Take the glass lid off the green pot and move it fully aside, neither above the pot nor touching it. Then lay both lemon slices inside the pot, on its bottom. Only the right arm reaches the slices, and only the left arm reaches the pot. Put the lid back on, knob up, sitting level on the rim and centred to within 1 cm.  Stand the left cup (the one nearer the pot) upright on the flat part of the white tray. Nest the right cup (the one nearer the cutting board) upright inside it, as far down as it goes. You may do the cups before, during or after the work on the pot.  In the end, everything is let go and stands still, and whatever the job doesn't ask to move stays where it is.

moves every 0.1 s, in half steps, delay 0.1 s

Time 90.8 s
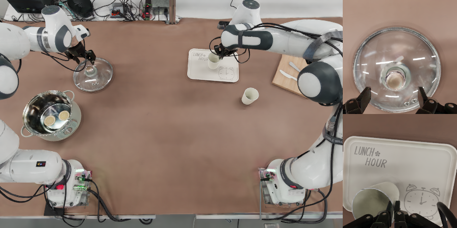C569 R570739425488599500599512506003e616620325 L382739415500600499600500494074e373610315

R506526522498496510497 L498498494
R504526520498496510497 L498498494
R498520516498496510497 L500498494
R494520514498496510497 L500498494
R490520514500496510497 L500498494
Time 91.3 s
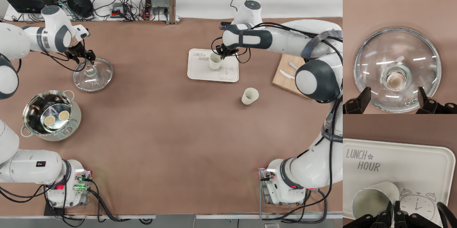C569 R573743427488599499599512506003e617622327 L382739415500600499600500494074e373610315

R490522512500496510497 L500496494
R490518512500496510497 L500496496
R490520512500496510497 L500496496
R490520512500496510497
R490516514500496510497
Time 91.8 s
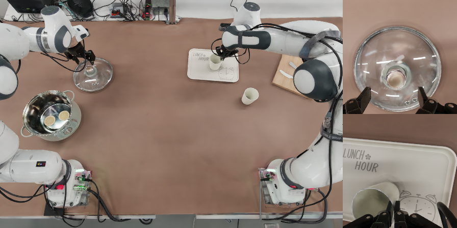C569 R573746427488599498599512506003e616624328 L382739415500600500600500494074e373609314

R490512512500496510497
R490508512502496510497
R490506512502496510497
R490506510500496510497
R492506510500496510497
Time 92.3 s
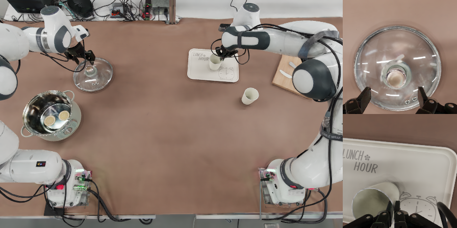C569 R573747428487599498599513506003e616624329 L382739414500600500600500494074e373609314

R494506510500496508497
R496504508
R494502504
R492500500
R494500498
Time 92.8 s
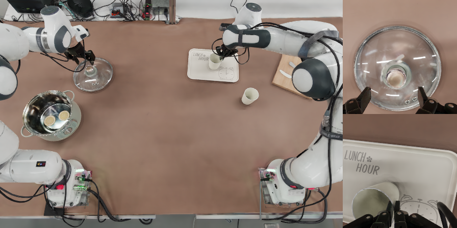C569 R572747429484599498598516508003e617625330 L382739414500600500600500494074e373609314

R496500498
hold
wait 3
L500518502
L500536504
L500552504
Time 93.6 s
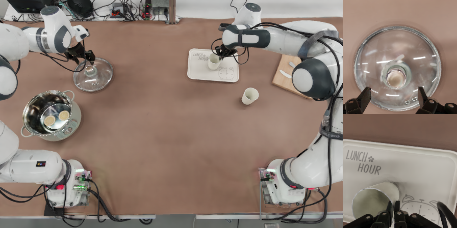C569 R572747429483599498598517508003e617625330 L382739414500600500600500494074e373609314

L500562504
L500556506
L500550506
L498540508
L498534508
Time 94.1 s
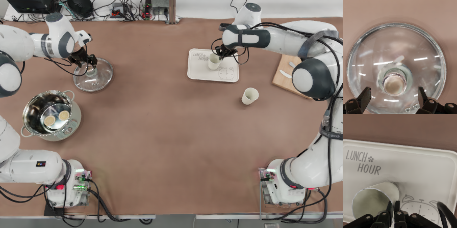C569 R572747429483599498598517508003e617625330 L382747414500600500600500494074e373612318

L498530508
L498526508
L498526508
L498526508
L498526508
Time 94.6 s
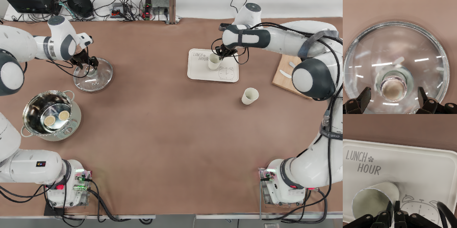C569 R572747429483599498598517508003e617625330 L382751414501600500600499493074e373613320

L496522508
L496518508
L496512508
L496510508
L496508508
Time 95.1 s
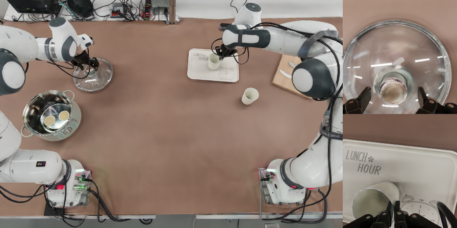C569 R572747429483599498598517508003e617625330 L382753414501600500600499493074e373614321

L498508508
L500508508
L500504508
L502502506
L502500504
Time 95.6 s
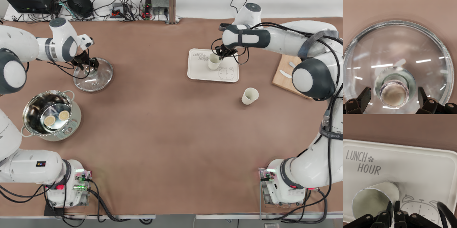C569 R572747429483599498598517508003e617625330 L382754415500600500600500493074e373615322

hold
hold
hold
hold
hold
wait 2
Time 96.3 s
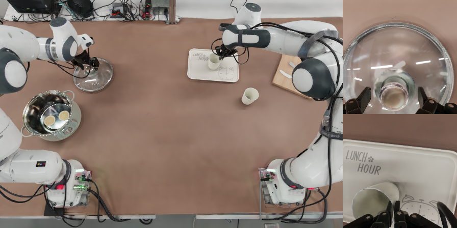C569 R572747429483599498598517508003e617625330 L382754415500600500600500494074e373615323

hold
L498498498
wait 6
R500500498500500500533 L500498498500500500460
R500500498500500500533 L500498498500500500460
R500500498500500500533 L500498498500500500460
R500500498500500500521 L500498498500500500463
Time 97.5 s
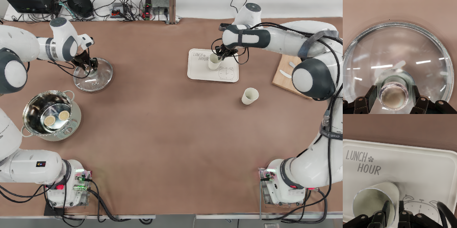C569 R572747429483599498598517508022e617625330 L382754415500600500600500494050e373615322

R500500498500500500508 L500498498500500500477
L500498498500500500478
L500498498500500500478
L500498498500500500478
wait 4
R500480498 L500482498
R502462498 L500466498
R514444480 L498438496
R526432464 L498412498
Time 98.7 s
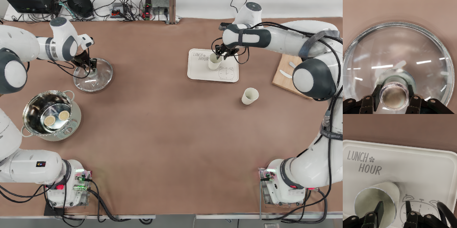C569 R572745429483599499598517508036e617624329 L382753414500600499600500494042e373615322

R542436442 L496392496504498500490
R556446428498504498500 L496384494
R564460418498506500500 L494384488504492498490
R566470414498506500500 L494388482504490498490
R566478416500508502500 L492394476504488498490
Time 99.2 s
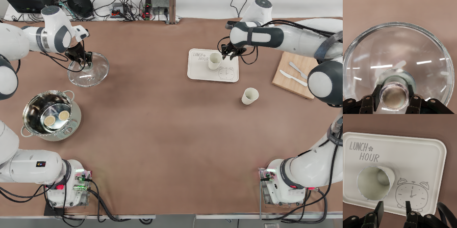C569 R578736420484599498599516507036e621614320 L381737414499600499600501495042e373609313

R564482420502508502500 L492398472504486496490
R562484422504506502500 L488406462502486496490
R562482422504506502500 L484410454502486496490
R562482422504506502500 L480422442504486494490
R562482424504506502500 L476430432504486494490
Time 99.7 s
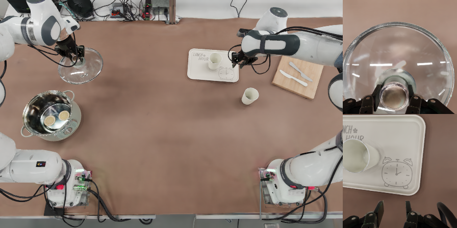C569 R590733404484599498599516501036e626606308 L377721408497600498600503503042e373602302

R562482426504506502500 L472446422504486494490
R560484426504508502500 L470456416504486492490
R560486428506508502500 L470468414506486492490
R560486428506508502500 L472476412506486492490
R560486428506506502500 L472480414506484492490
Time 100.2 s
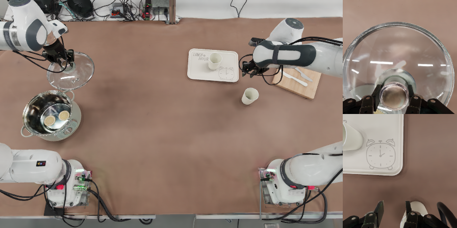C569 R601732390485599498599515496036e630600295 L369714394496600497599504511042e372598287

R560486428506506502500 L474482416508484492490
R558488432506506502500 L474482420508484492490
R556488436506506504500 L472482422510486492490
R548492444506504504500 L472480424510486492490
R542494454506502502500 L470480424512486494490
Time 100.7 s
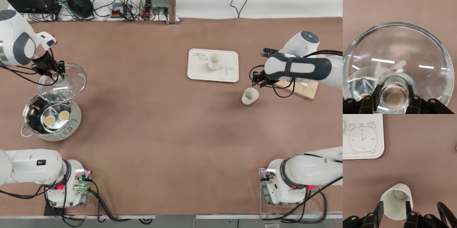C569 R611733375485599498599515492036e633596282 L362714377497600495598504519042e371596272

R532496470506500502500 L470480426512486494490
R522500484506498502500 L470480426512486494490
R512496498506498502500 L468480426512486496490
R508494508506500502500 L466478426512486496490
R504490514506500502500 L462480424510488498490
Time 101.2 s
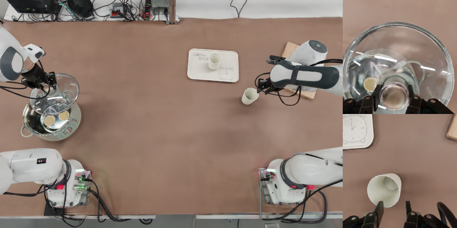C569 R616734368485599499598515491036e634596276 L355715361499600496596502528042e372597257

R502488518506500502500 L462480426510488500490
R502486518506500502500 L470478448510494500490
R502486516506500502500 L470482456510498502490
R502488514 L472484462510500502490
R502490510 L470486466508502502490
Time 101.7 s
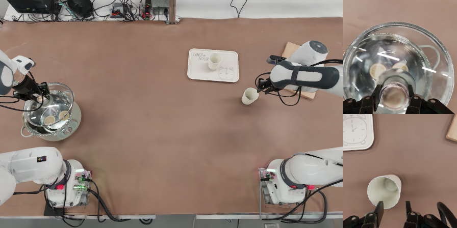C569 R617734368484599500598516491036e634596276 L351715349501600497593500535042e374600244

R502494506 L474484476508502502490
R500498504 L476484482508504502490
L478486488508504504490
L480486490508504504490
L480488492508504504490
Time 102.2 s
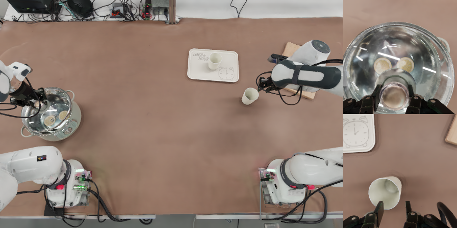C569 R617733369484599502598516492036e635596275 L348717343501600496593500537042e375601239

L480486496510504502490
L480488500510506502490
L482490504510506502490
L482490508510504504490
L484488512510504504490
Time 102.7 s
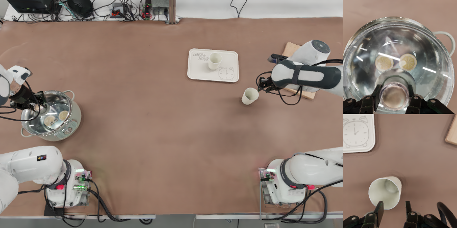C569 R617733369484599502598516492036e635596275 L348719340502600495593500536042e376602238

L484484514512504504490
L482482516512504504490
L482480516512504504490
L482480516512504504490
L486482512510504504490
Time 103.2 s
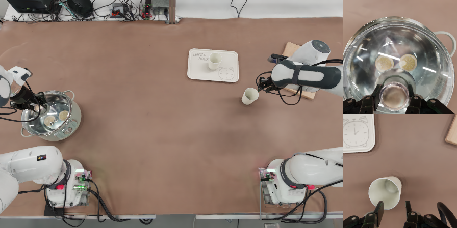C569 R617733369484599502598516492036e635596275 L347719340502600497593500536042e376602238

L490486508506502504490
L496492504
hold
L504502500
L502504500
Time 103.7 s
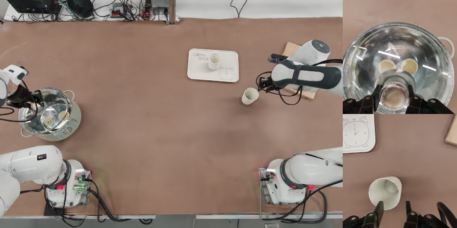C569 R617733369484599502598516492036e635596275 L345717341500600501594500535042e377603235

hold
hold
hold
hold
hold
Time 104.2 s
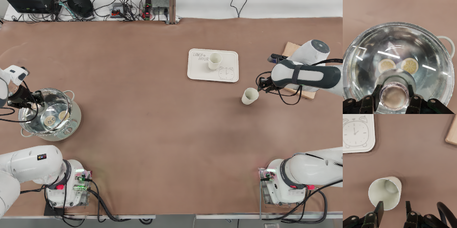C569 R617733370484599501598516492036e635596276 L345717341500600500594500535042e377603235

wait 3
R498514502 L500510504
R498530504 L500518508
R498548506 L500524506
R500560508 L500528504
R500550508 L500524502
R502548506 L500520502
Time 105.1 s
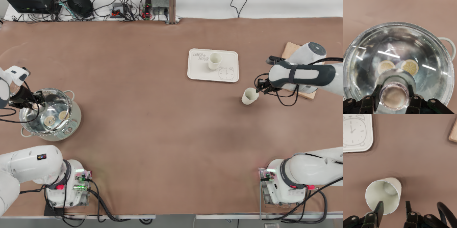C569 R616738370483599501598517491036e634596280 L345719342499600501594500534042e377603237

R500540506 L500518502
R500532506 L500516502
R500528506 L500516500
R500524506 L500514500
R500518506 L500514500
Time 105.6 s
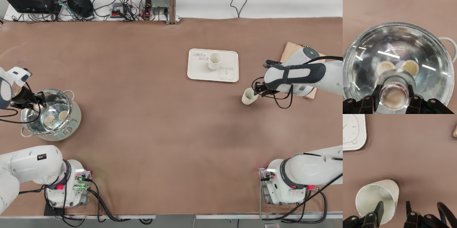C569 R617746370484599500598516491036e633597288 L345721342499600501594500534042e377602238

R500512506 L498512500
R500506506 L498514500
R500502506 L498514500
R500500506 L498514500
R500500504 L500514500
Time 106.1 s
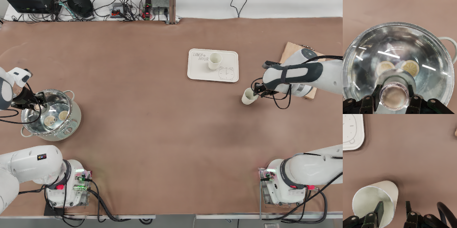C569 R617747370484599500598516491036e632598290 L345722342499600501594500534042e377602239

L500514500
L500514500
L500514500
R502502496 L498516500
R502502496 L498516500
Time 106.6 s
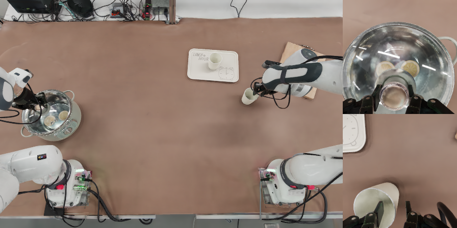C569 R616747371484599501598516492036e632598290 L345723342499600501594500534042e376601240

R502502496 L498516500
R502500496 L498514500
R502500496 L498512500
L498512500
L498512500
L500512500
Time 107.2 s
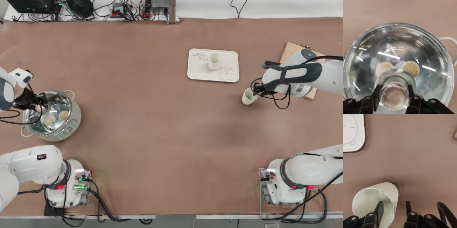C569 R617748371484599501598516492036e632598290 L345724342499600501594500534042e376601241

L500508498
L500508498
L500508498
L500508498
L500504498
L500502498
R500498500500500500464 L500502498498500498540
R500498500500500500464 L500502498498500498540
R500498500500500500464 L500502498498500498540
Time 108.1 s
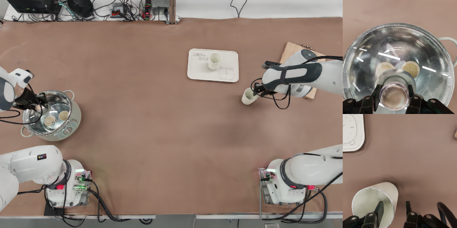C569 R617748370484599501598516492028e632598290 L345724342499600501594500535047e376601241

R500498500500500500481 L500500498498500498533
L500498500498500498521
L500494502500500500509
L502494500
L504496500
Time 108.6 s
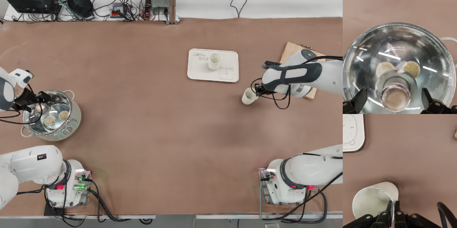C569 R617748370484599501598516492003e632598290 L345724342500600500594500535084e376600242

L504496498
L504498498
L504498498
L504498498
L504498498
R500480500 L504482498
R500462500 L502464498
R492436506 L502440500
R486418512 L502420500
R476414528 L504410498
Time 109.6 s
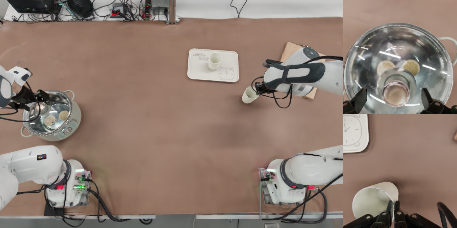C569 R616744371483598502598517492003e633597287 L345721342500600498594500535084e376601241

R468416542 L506406496
R458434554498498496497 L506416496
R450450562496496496497 L508426496
R446464568496494494497 L508442496
R446476572494494494497 L510454498
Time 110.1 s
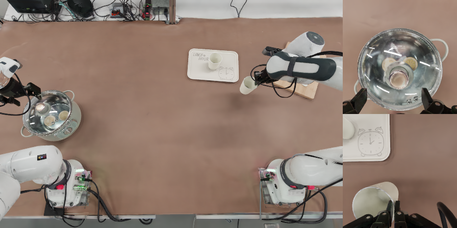C569 R608729378481598503598519494003e633596280 L344706342500600499594501535084e378604234

R446486578494494492497 L510472498
R444492582494494492497 L512484498
R444496586494494492497 L512492498
R442496586494492492497 L512494498
R444496586492492492497 L512494498
